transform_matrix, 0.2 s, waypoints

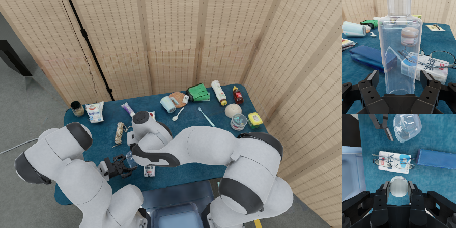R 308 121 195, -1 -1 -100, 100 9 -1, 32. L 311 240 60, 45 -84 -31, -88 -48 0, 71. Camera -126 19 1161, 57 -2 -82, -6 -100 -2
right matrix: -0.094 0.996 -0.005 0.308 0.996 0.094 -0.009 0.121 -0.008 -0.006 -1.000 0.195; gripper: 0.032
left matrix: 0.145 -0.879 0.454 0.311 -0.273 -0.477 -0.835 0.240 0.951 -0.003 -0.309 0.060; gripper: 0.071

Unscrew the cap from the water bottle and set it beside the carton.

right matrix: -0.094 0.996 -0.001 0.306 0.996 0.094 -0.001 0.075 -0.001 -0.001 -1.000 0.152; gripper: 0.000
left matrix: 0.145 -0.879 0.454 0.301 -0.273 -0.476 -0.836 0.257 0.951 -0.002 -0.309 0.067; gripper: 0.078
